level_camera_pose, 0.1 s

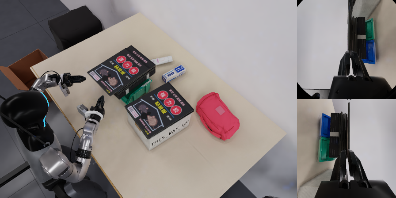R -210 1003 664, 20 3 98, 1 -100 2, 4. L -313 999 774, 100 0 9, 0 100 -1, 4. Camera 1151, 0 84 55, 100 0 0
R447751416520503598501400502004 L422750444600500509500600499004

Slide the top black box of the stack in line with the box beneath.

R447749417519501598501400501004 L421749445599500511500600500004
